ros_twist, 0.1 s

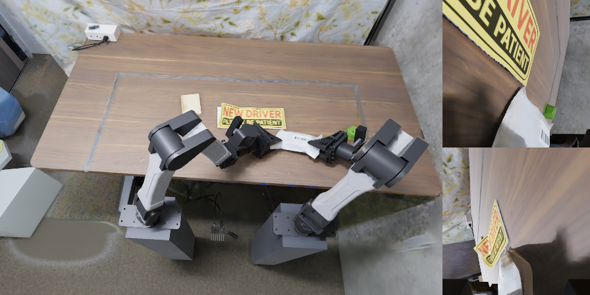R 274 -291 40, 65 64 -40, -30 -27 -92, 26. L 277 -169 30, 58 -69 -44, 28 -34 90, 46. Camera -177 20 850, 47 1 -88, 5 -100 1

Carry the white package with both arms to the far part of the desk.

right_twist: {linear: {x: 0.000, y: 0.000, z: 0.000}, angular: {x: 0.00, y: 0.00, z: 0.00}}
right_gripper: {position: 0.000}
left_twist: {linear: {x: 0.019, y: -0.023, z: -0.004}, angular: {x: 0.06, y: 0.00, z: 0.00}}
left_gripper: {position: 0.048}
